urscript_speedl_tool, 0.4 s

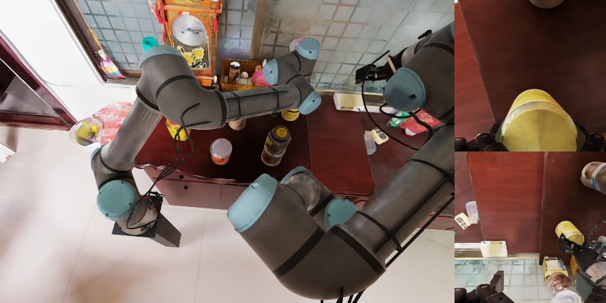R 449 540 521, 2 88 47, -100 -2 8, 87. L 307 843 674, 9 100 3, -93 7 35, 82. Camera 957, 2 89 46, 100 -2 0

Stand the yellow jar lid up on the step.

speedl(in_tool([0.000, 0.000, 0.000, 0.00, 0.00, 0.00]), a=5) # right
rq_move(1) # right
speedl(in_tool([-0.024, -0.033, -0.061, 0.47, -0.32, -0.31]), a=5) # left
rq_move(130) # left
